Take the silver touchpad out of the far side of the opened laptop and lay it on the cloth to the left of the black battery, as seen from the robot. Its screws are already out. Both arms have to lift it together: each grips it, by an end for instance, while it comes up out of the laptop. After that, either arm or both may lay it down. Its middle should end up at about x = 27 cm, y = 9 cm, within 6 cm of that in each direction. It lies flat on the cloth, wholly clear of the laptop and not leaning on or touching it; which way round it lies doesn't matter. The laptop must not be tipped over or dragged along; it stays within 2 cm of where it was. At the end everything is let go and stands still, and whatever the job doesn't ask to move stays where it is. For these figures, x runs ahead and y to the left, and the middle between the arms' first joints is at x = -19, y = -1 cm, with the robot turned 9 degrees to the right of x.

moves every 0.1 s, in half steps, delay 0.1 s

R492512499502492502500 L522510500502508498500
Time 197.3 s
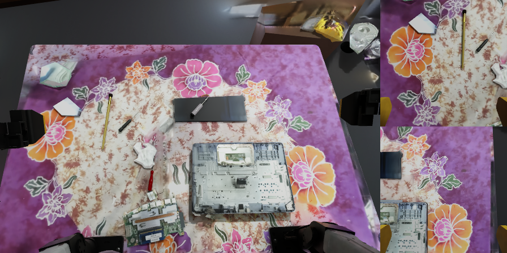C569 R591594296499588548600500503094 L412595287497589545600501505094

R484522497502484502500 L542522501502518498500
R474528494506474504500 L564528499506526496500
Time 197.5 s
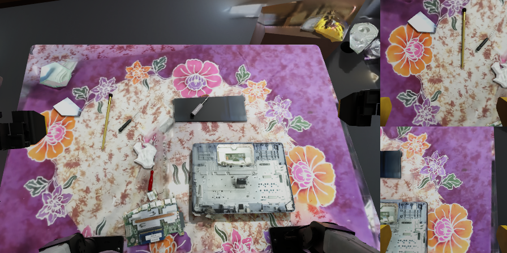C569 R590597296498589546600500504094 L414599287499590543600500502094

R467524491510468505500 L578524498510532495500
R463522489512464505500 L583520494513534493500
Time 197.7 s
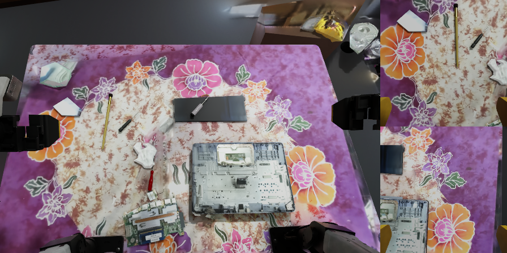C569 R588601296494588547599501511094 L419602288503590544600500494094

R463524491510462507500 L585522494511534493500
R461526491510462507500 L585526496511534493500
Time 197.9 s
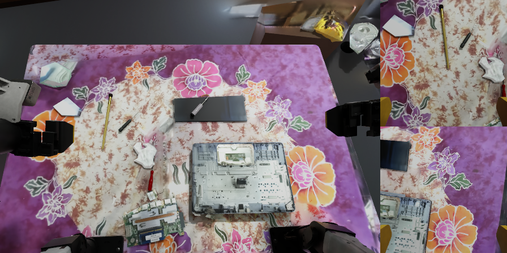C569 R586604295489587547598502519094 L426605287508589545599498485094

R462526493510462507500 L585526496509534493500
R460526493512462507500 L583526494509534493500
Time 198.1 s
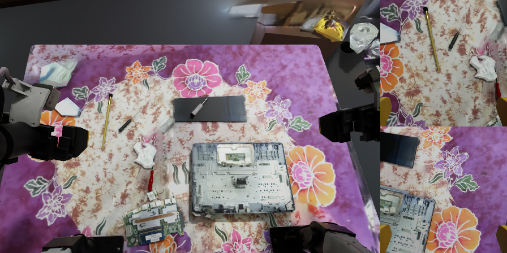C569 R584608294483587546596504528094 L433609288514588545597497476094

R460526493512460507500 L585526494509534493500
R461526491512462507500 L581524494509534493500
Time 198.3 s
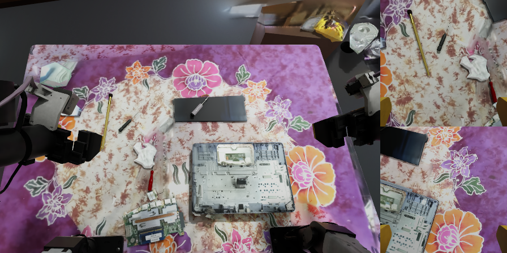C569 R581611294478586546593505536094 L439612288519588545594497467094

R460524493512460507500 L581526494509534491500
R458524493514460507500 L583526494509534491500
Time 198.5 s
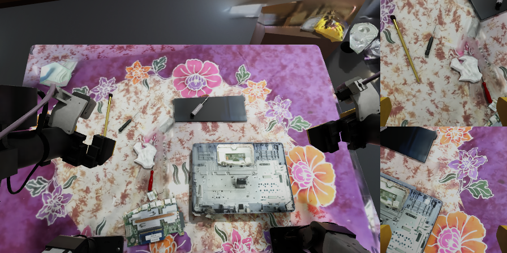C569 R579614293473586544590506544094 L446615288524587544591496459094

R458524493514460507500 L583524492509534491500
R459524491511460509500 L583524490509536491500
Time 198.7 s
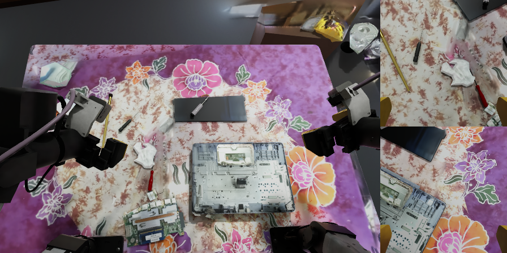C569 R577618293468584543586506551094 L452619288529585543587495451094

R457524491511460509500 L583528492509536493500
R456522493513460509500 L581530492507536492500
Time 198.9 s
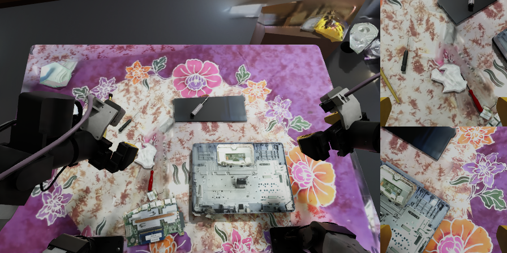C569 R575621292463584541581507559094 L459621288535584542582494443094

R456526493511460509500 L583534492504536494500
R454526493511458509500 L583538492504536494500
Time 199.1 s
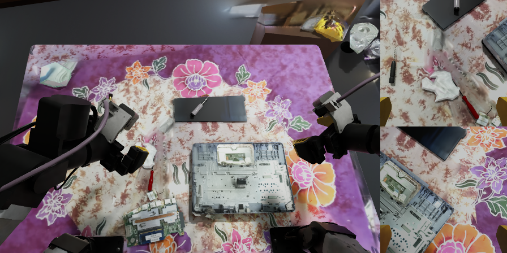C569 R572624292459582539575507565094 L465624288540582541577494436094

R454528495511460509500 L583538492504538494500
R454530495509460509500 L581538492504538494500
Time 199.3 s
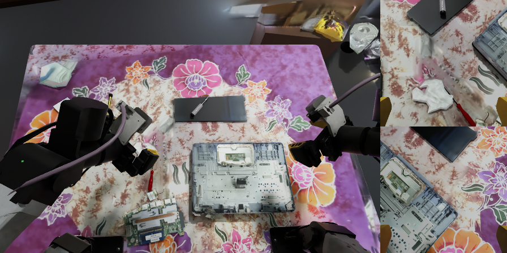C569 R570627291454581537569506572094 L472627288544581538571494429094

R456532493509460511500 L583538492502538494500
R456532493509460511500 L581538490502538494500
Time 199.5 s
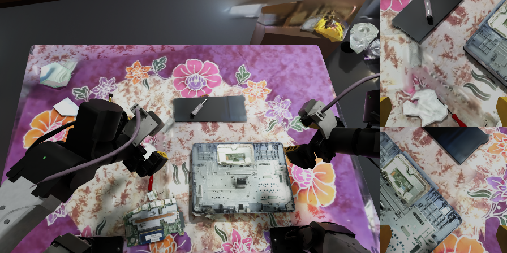C569 R567630291450580533562507578094 L478631288549580535564494423094

R456532493509460511500 L583538490504538494500
R454530493509458511500 L583538488505540492500
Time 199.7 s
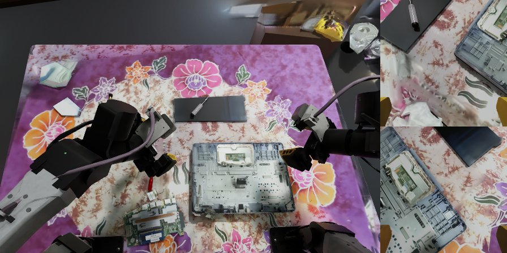C569 R565634290446579529555507583094 L485634288553579531557495418094

R456530493509460511500 L581538488505540492500
R457532491509460511500 L581540486502540494500
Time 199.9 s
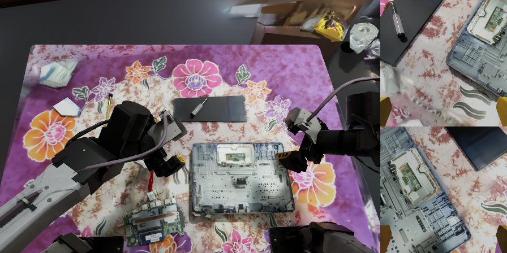C569 R562637290442578525547507588094 L491637289557578527549495413094

R457532491509460511500 L583538486504540494500
R459530491509460511500 L585534488505540492500
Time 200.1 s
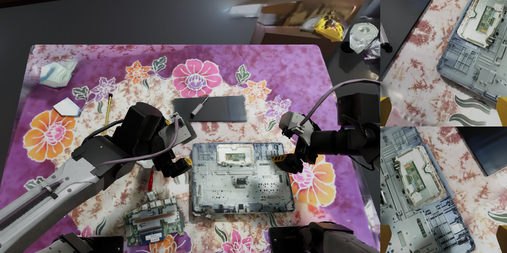C569 R560641289439577520539506592094 L497643287559578522541494409094

R459530491509460511500 L587524494507540490500
R459530491511462511500 L590516499509540489500
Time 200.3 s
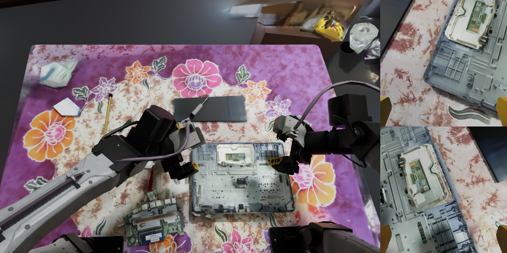C569 R557644289437576515530506595094 L502648286560578516533493406094

R461528491511464511500 L592506503511540487500
R469518492507472511500 L570494501511530487500
